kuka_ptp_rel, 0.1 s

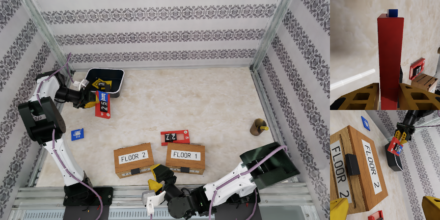R joints 109 82 22 39 61 -48, 46 28 143, 69 71 -16, 39 -17 91, 71. L joints 18 120 101 -78 48 16, 399 309 133, 16 -71 -68, 4 -69 73, 16. Camera -167 -41 893, 56 2 -83, -1 -100 -3

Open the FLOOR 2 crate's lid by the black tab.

R: PTP_REL {A1 -0.22, A2 2.06, A3 0.19, A4 2.17, A5 -0.69, A6 -2.06}
R: GRIP(70.0)
L: GRIP(0.1)
